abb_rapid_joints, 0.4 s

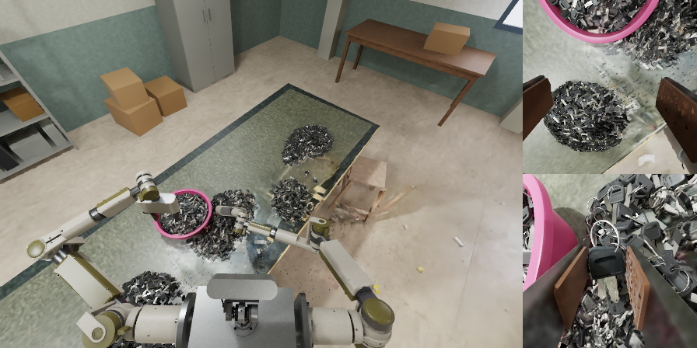R joints -26 105 -49 -141 -42 -101, 631 174 94, 53 45 -72, 17 -89 -43, 29. L joints -23 36 -109 -108 104 -57, 415 374 372, 1 2 -100, -1 -100 -2, 84. Camera -97 -32 1324, 63 -1 -78, 1 -100 2
T_ROB_R: MoveAbsJ [-26.2,105.4,-49.1,-141.3,-41.8,-101.4], vmax, fine, tool0;
T_ROB_R: g_MoveTo 28.5;
T_ROB_L: MoveAbsJ [-23.3,35.9,-109.5,-108.4,103.7,-56.9], vmax, fine, tool0;
T_ROB_L: g_MoveTo 84.0;

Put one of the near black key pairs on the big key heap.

T_ROB_R: MoveAbsJ [-26.7,105.5,-48.8,-141.7,-41.4,-101.5], vmax, fine, tool0;
T_ROB_R: g_MoveTo 11.7;
